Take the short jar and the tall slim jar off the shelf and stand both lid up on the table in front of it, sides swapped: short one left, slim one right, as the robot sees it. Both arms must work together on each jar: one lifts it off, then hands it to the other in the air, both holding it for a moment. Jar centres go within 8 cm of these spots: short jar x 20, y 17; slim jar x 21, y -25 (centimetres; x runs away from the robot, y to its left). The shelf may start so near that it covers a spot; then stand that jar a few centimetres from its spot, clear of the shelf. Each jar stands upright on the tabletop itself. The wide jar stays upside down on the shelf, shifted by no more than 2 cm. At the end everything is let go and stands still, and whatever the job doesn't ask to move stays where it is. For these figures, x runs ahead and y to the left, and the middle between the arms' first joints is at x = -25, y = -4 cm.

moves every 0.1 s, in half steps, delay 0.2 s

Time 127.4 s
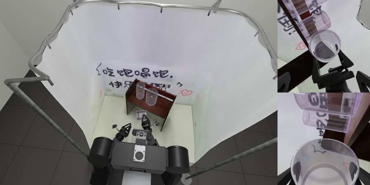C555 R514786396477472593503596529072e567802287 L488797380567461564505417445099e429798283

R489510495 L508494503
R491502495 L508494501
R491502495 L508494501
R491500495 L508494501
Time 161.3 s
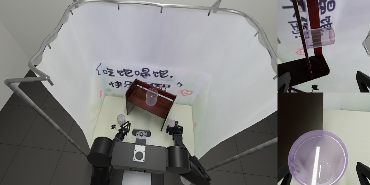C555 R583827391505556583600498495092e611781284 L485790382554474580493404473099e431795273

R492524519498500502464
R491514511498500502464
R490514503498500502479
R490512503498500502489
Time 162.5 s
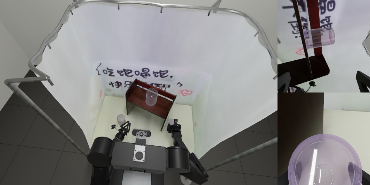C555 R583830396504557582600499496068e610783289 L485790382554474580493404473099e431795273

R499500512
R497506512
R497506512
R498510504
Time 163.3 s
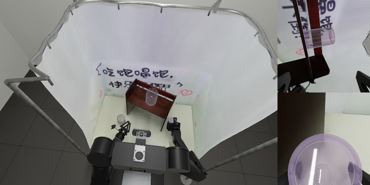C555 R582830401504556583600499496068e609784293 L485790382554474580493404473099e431795273

R498510496
R498510496
R498510496
R498508496
R498508496
R500508496
R500506498
R500504498
R500504498
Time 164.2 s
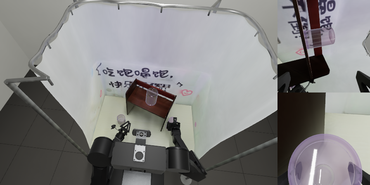C555 R582830401504556583600499496068e609784293 L485790382554474580493404473099e431795273

R500504498
R500504496
R500504498
R500504498
R500504498
R500504496
R500504498
R500502498500500500522
R500504498500500500522
R502498500502500500515
R503482506
R503482506
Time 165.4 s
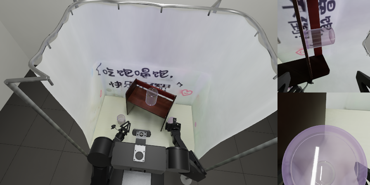C555 R582833400504558581600499496088e608784293 L485790382554474580493404473099e431795273

R503484506
R502486504
R501476488
R503468470
R502458449
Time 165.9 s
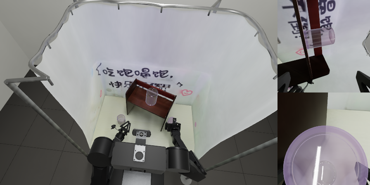C555 R581832400503557582600500496088e608784292 L485790382554474580493404473099e431795273

R501450441
R497446442502500500507
R496446448504498500507
R495450456504498500509
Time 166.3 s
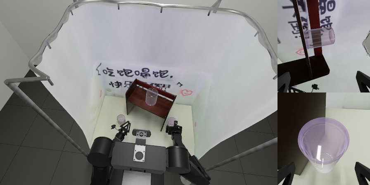C555 R581826389504558581600500495090e612781284 L485790382554474580493404473099e431795273

R499456460504498498506
R498472480
R502486496
R507492505
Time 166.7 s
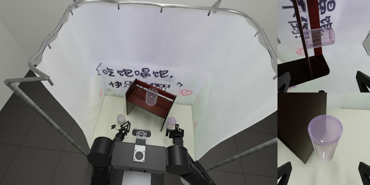C555 R580819380503557582600501496099e614777276 L485790382554474580493404473099e431795273

R507492505
R507492505
R504492504
R504494504
R502494504
R502498504
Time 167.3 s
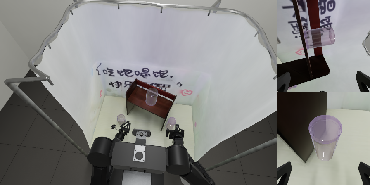C555 R580818379503557582600500497100e615776275 L485790382554474580493404473099e431795273

hold
hold
hold
hold
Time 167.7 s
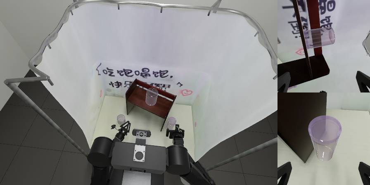C555 R580818379503557582600500497100e615776275 L485790382554474580493404473099e431795273

hold
hold
hold
hold
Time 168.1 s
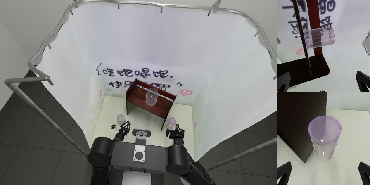C555 R580818379503557582600500497100e615776275 L485790382554474580493404473099e431795273

hold
hold
hold
hold
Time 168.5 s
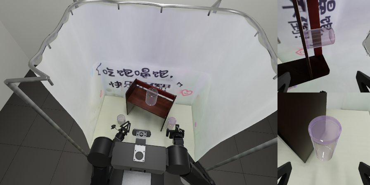C555 R580818379503557582600500497100e615776275 L485790382554474580493404473099e431795273

done
